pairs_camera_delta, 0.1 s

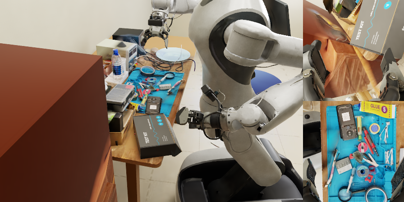R 10 -261 1385, -18 98 -12, -96 -15 22, 121. L 119 74 1023, -82 6 57, 54 39 74, 85. Camera 786, 0 -84 -54

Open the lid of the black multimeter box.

R: position x=+4 y=+5 z=-4 rotation rx=+0.4 ry=-1.0 rz=-1.3 | L: position x=+1 y=-4 z=+14 rotation rx=-1.5 ry=+0.0 rz=+1.8 grip=-1
